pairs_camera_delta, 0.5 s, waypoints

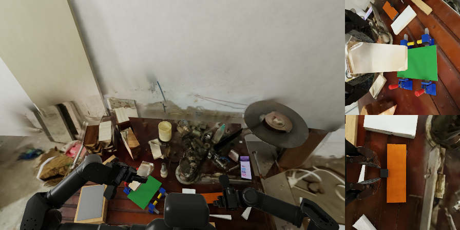R 284 539 1079, -2 52 86, 100 -4 5, 25. L -172 340 1008, 39 33 86, -79 -36 50, 71. Camera 1226, 1 -68 -74

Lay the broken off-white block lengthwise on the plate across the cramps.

R: position x=+0 y=+0 z=+0 rotation rx=-0.1 ry=+0.0 rz=+0.1 grip=+1 | L: position x=-6 y=+112 z=+114 rotation rx=-8.3 ry=-9.0 rz=+13.8 grip=-40
